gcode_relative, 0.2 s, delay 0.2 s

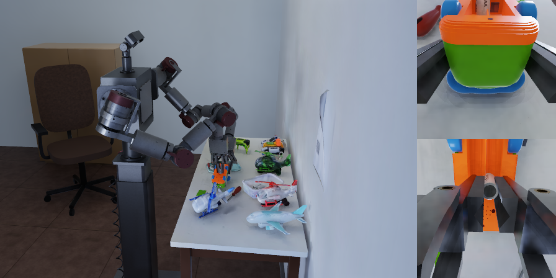R 391 -56 94, 4 32 -94, 99 -11 0, 9. L 395 6 57, -10 -82 -56, -99 12 0, 60. Camera 515 -1774 879, -10 93 -34, 99 11 0

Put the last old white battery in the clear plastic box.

T1 G91 G1 X-1.3 Y-6.1 Z15.5 A0.1 B0.3 C-0.1 S1.4
T2 G91 G1 X0.0 Y0.0 Z0.0 A0.0 B0.0 C0.0 S39.7
